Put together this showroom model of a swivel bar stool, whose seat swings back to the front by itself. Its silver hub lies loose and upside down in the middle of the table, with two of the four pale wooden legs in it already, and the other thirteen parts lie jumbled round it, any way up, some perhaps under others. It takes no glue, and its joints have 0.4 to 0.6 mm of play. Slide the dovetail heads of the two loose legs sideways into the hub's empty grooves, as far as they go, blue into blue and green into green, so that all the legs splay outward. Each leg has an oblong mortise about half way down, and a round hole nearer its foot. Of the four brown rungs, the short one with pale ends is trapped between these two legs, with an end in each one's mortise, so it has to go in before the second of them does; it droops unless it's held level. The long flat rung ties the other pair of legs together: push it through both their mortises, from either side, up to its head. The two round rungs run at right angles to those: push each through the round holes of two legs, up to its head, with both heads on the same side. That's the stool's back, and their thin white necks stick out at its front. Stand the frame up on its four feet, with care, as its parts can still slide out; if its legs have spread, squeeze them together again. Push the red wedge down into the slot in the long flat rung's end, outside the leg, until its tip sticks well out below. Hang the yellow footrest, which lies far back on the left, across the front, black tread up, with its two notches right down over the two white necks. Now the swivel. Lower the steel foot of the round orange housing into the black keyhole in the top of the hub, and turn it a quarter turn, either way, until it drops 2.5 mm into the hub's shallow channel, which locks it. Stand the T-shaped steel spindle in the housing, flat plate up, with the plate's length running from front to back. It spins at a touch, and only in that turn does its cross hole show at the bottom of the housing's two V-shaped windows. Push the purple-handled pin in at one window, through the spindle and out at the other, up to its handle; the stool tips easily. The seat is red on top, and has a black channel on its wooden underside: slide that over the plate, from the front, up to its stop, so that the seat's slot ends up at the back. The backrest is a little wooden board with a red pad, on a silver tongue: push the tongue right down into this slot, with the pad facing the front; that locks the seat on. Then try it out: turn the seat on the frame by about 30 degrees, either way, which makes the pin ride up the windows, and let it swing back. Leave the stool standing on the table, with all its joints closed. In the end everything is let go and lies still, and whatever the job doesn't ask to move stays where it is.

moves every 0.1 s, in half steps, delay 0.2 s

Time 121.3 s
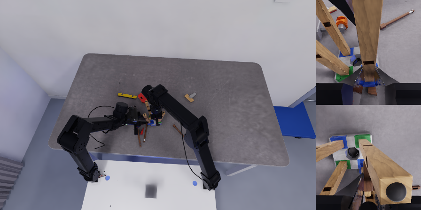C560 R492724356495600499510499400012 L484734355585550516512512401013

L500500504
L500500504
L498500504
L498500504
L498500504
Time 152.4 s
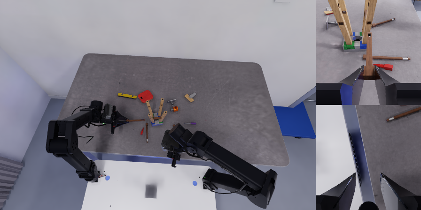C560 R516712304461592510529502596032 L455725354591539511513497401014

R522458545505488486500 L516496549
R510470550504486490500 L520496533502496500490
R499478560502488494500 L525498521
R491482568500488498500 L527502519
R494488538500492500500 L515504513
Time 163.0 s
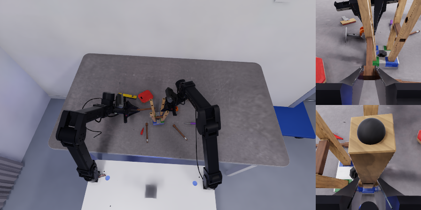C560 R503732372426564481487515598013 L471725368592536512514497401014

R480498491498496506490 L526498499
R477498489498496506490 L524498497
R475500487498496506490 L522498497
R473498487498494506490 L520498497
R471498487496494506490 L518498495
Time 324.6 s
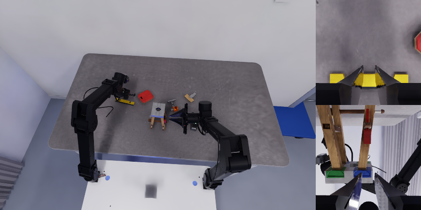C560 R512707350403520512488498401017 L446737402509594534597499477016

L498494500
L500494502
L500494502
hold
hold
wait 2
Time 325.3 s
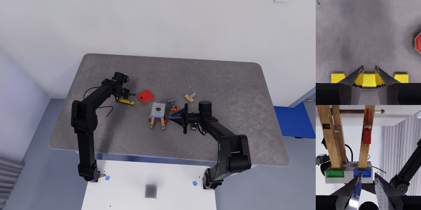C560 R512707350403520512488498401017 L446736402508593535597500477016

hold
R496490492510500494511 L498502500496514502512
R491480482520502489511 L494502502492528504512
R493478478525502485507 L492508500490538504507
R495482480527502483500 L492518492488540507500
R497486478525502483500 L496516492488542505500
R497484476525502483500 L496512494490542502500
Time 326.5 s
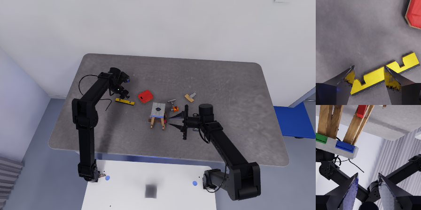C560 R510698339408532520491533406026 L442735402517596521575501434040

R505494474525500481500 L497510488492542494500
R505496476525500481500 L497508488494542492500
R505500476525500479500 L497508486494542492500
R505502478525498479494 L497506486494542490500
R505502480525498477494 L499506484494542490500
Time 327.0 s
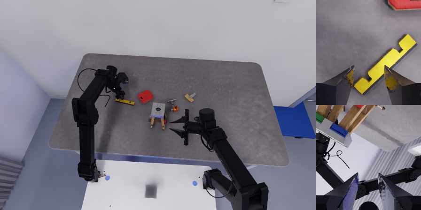C560 R510696331413541527499552415026 L440735402524596511548498412040

R505504482525498477500 L499506482495542488500
R505502484525498477500 L499504482495542486500
R502502490525498477500 L499504484497540484500
R500502492525498477500 L499504482497540484500
R498502498525500475500 L499502482499540484500
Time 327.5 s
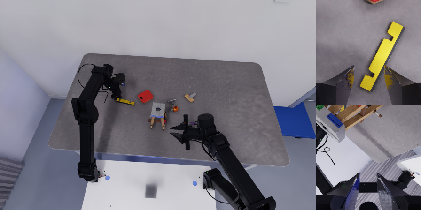C560 R511697325419550531512566425022 L438734401533595502517496402040

R494502502525500475500 L501502480499540482500
R492500506525500475500 L501504480499538480500
R490498508525500477500 L503506480501538480500
R494496510521500481500 L509512482499526484500
R498494510515502487500 L513516485497516488500
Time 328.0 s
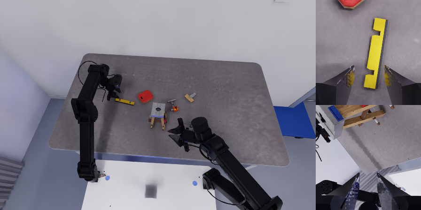C560 R508699323427558537525573436022 L436733399541591496489500401040

R498494508514502489500 L515520487496510490500
R498494506512502491500 L515522487496508492500
R498494508512502491500 L517522487496506492500
R498492508512502491500 L516518489496506492500
R500494508508502496500 L512508493496504492500
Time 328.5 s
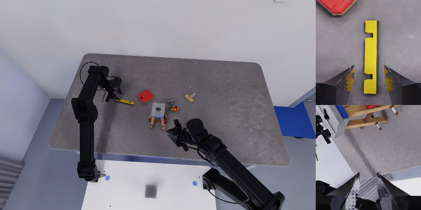C560 R507699323432561541533575443022 L437735398545589492478503403040

R502494508506502498500 L510504494496500494500
R502494508 L508508490494500494500
R502494506 L508508490494500494500
R502494506 L508504492494498494500
R502494506 L508504492494498496500
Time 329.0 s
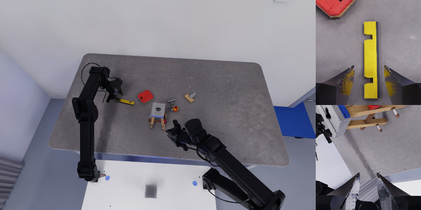C560 R507699323433561542535576445022 L438737398545589492475504403040

R502496504 L504504492494498496500
R500496502 L502504494
L502504496
L500504498
hold
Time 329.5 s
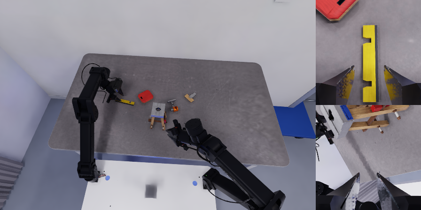C560 R507698324434561544535577446022 L439737397548587490476502403040

hold
L504514498
L510524498496498502500
L510520502
L512518501
L508518502
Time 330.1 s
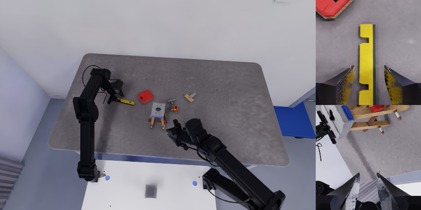C560 R507698324434561544535577446022 L440740396548587488477500403040

L508512504
L508508504
L508508502
L506510502
L506506504
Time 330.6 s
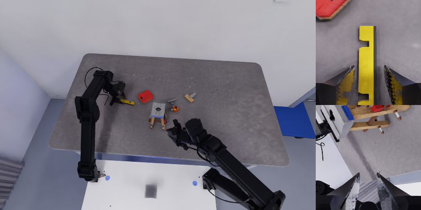C560 R507698324434561544535577446022 L442744395548587488477499403040

L502498506504500502460
L502498506504502502460
L500498504504502502475
L500498504504502502476
L500498504502500502476
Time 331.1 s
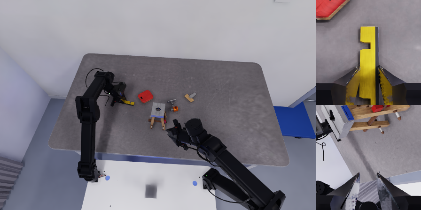C560 R507698324434561544535577446022 L443745395548587488477499403025

L500498504502500502476
L500498504
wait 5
R498512510494498500500 L500472496
R495524520488496503500 L502444490498498498490
R495526520488494503500 L508438462494496494490
R495520516490492504500 L513452433490492490490
R495518514492492504500 L517468431490492490490
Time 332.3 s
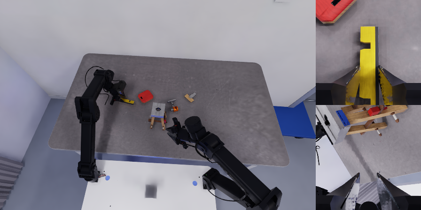C560 R507702327434563540535573442022 L443738393546588489478500403025

R497516512492494504500 L517478435492492490490
R497516512492494504500 L519484431491492488490
R499516514492494504500 L519486429491490488490
R499516514492494506500 L523486431489490486490
R499516514492496506500 L527484431487488487490
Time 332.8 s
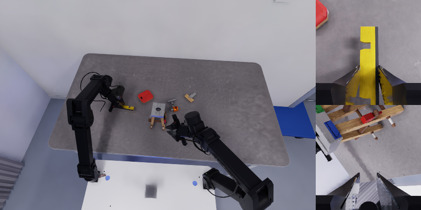C560 R507706331431564534535570438022 L445734377550585485483493402025

R499516512492496506500 L529484431485488487490
R498518510492496506500 L533482430481488487490
R496516510492496506500 L537482430479488485490
R494518508494496506500 L537482430479486485490
R490516504496496504500 L541476434475486485490
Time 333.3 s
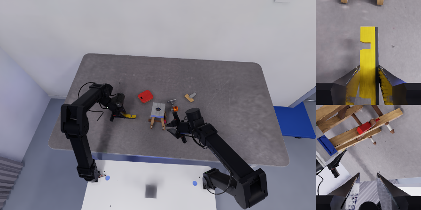C560 R507710335428563529533567434022 L450732360556580481490483402025

R486514503 L543472436473484485490
R486512501 L538476444475486487490
R492508496 L540474446471486487490
R496506496 L546472444467484485490
R498504496 L536474454475488487490
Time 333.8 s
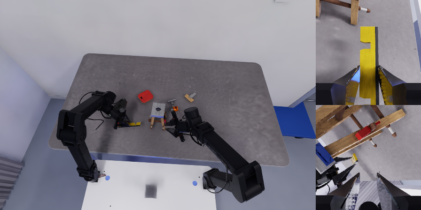C560 R505713337426562527532567433022 L458729346564572473498466406025

R500506496 L542472462473488489490
R500506496 L554472460467486489490
R500506496 L543476468473490489490
R500504498 L547478486476490491490
L560478495476492493490
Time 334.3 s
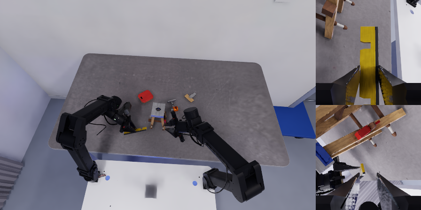C560 R505713337426562527532567433022 L468724335570562464504447415025

L570478497476494493490
L558482499478494493490
L546484500482494495490
L538486500486496495490
L532488501490498494490
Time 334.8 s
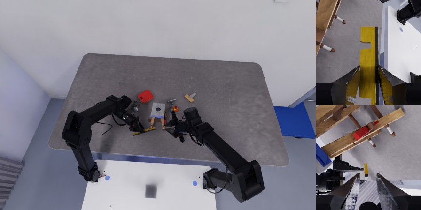C560 R505714337426562526532566433022 L481721334573554458507433426025

L526490501492498494490
L522490501492498494490
L520490501494498494490
L520490501494500494490
L520490501494500494490
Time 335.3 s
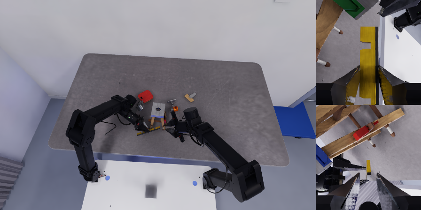C560 R505714337426562526532566433022 L486720335573552457508430429025

L518490499494500494490
L512492497494500494490
L508492500496500494490
L504492500
L504492500
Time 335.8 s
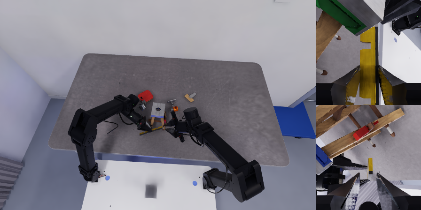C560 R505714337426562526532566433022 L489720335574551455508428431025

L504492498
L504492498
L502496498
hold
hold
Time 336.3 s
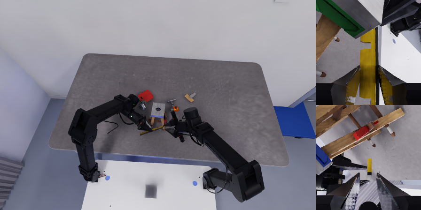C560 R505714337426562526532566433022 L490719335575549455506427432025

hold
hold
R492506500
R486512503500500502500
R484512507
R488508509
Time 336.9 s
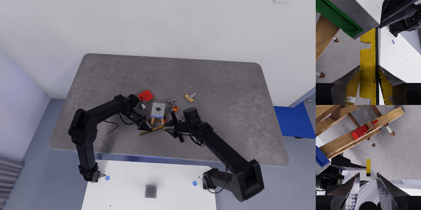C560 R503715336426562525532566432022 L490719335575548455506427432025

R492504506
R492504506
R490506508
R490508508
R492506506
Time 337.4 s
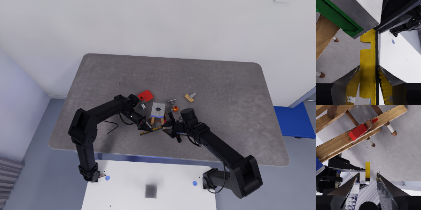C560 R501716337425562525532566432022 L490719335575548455506427432025

R496502504502502502478
R498500504500502502478
R500500504500502500491
R500500504502502500495
R502500504502502498495
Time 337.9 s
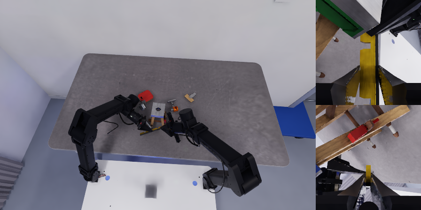C560 R500718337425561525531567432006 L490719335575548454506427432025

R500500504502500500495
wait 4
L500498500500500500514
L500498500500500500512
L500498500500500500509
hold
hold
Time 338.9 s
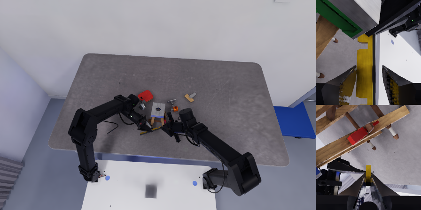C560 R500718338426561526531567432006 L490719335575548454506427432035

hold
hold
hold
hold
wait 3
R514496495492504500495 L494498504
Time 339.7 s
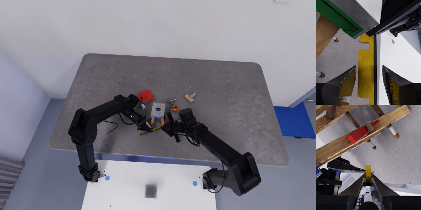C560 R500718338425561526531567433006 L490719335575548455506427432035

R526494493486506503495 L490494506
R532506491474512503495 L484492509
R530518491466516504495 L484494507
R526522489462520504495 L480494509
R526524489460520506495 L478492511
R523524487458520506495 L475490513
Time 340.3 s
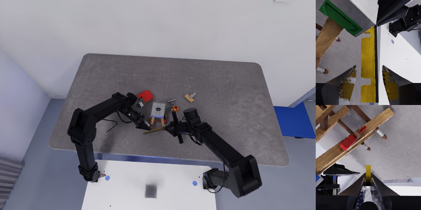C560 R505718337426563523524557421006 L487717337575548455506427432035

R523524487458520506495 L471488513
R521522487458520506495 L480494507
R521520487460520506495 L492502500
R518518489458522506495 L500506496
R516516493458522508495 L500504498
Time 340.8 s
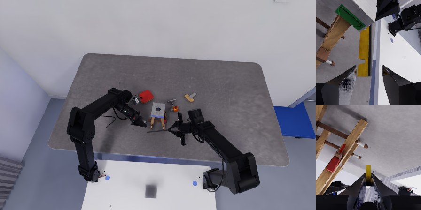C560 R510722336426565517508533406006 L482714340575548455506427431035

R506514506458522508495 L500504498
R497510516460520508495 L500504498
R487508523472514505495
R483510521482510503495
R483508519488506501495
